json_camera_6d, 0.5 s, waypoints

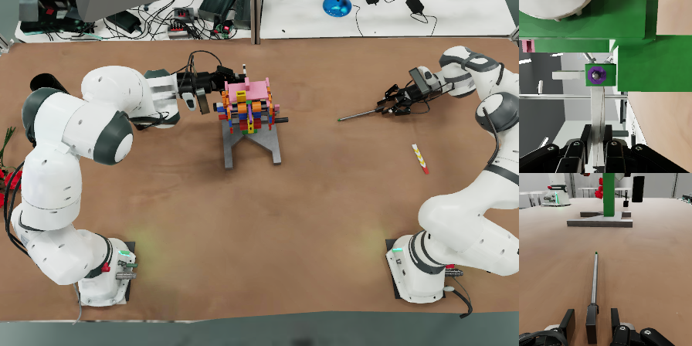R 506 -270 1361, -90 37 23, -27 -89 38, 42. L -59 -329 1154, 99 -11 6, -2 40 92, 14. Camera 1172, 0 -39 -92
{"right": {"position": [0.506, -0.270, 1.361], "rotation": [-0.349, -0.280, -0.894, -0.266, -0.886, 0.381], "gripper": 0.042}, "left": {"position": [-0.059, -0.329, 1.154], "rotation": [0.122, 0.909, -0.397, -0.017, 0.402, 0.915], "gripper": 0.014}}

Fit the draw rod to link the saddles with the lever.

{"right": {"position": [0.506, -0.269, 1.360], "rotation": [-0.359, -0.280, -0.890, -0.261, -0.886, 0.383], "gripper": 0.002}, "left": {"position": [-0.059, -0.328, 1.154], "rotation": [0.121, 0.910, -0.397, -0.017, 0.402, 0.915], "gripper": 0.000}}
